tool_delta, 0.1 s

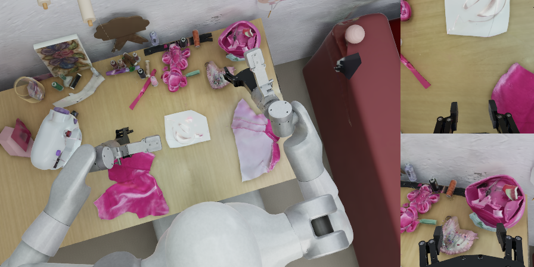R 109 1297 359, -37 59 72, 89 2 45, 71. L -221 1403 154, 22 92 31, 23 26 -94, 42. Camera 1484, 0 99 12, 100 0 0

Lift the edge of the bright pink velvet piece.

L507512510491496518493
